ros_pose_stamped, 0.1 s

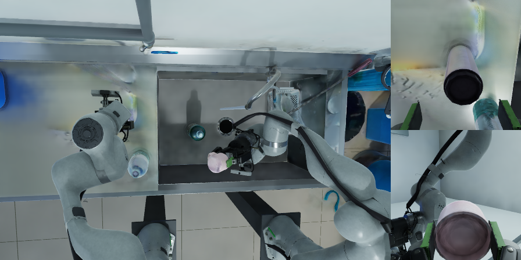R 406 74 645, -25 71 66, -2 -69 72, 61. L 536 439 553, 0 0 -100, 0 -100 0, 88. Camera 598 285 1506, -9 -14 -99, 0 -99 14
right_pose: {position: {x: 0.4062, y: 0.0745, z: 0.6448}, orientation: {x: 0.120, y: -0.393, z: -0.911, w: 0.039}}
right_gripper: {position: 0.0611}
left_pose: {position: {x: 0.5356, y: 0.4393, z: 0.5529}, orientation: {x: 1.000, y: 0.002, z: 0.002, w: 0.000}}
left_gripper: {position: 0.0875}

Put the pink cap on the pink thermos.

right_pose: {position: {x: 0.4202, y: 0.0754, z: 0.6483}, orientation: {x: 0.089, y: -0.379, z: -0.920, w: 0.037}}
right_gripper: {position: 0.0206}
left_gripper: {position: 0.0876}
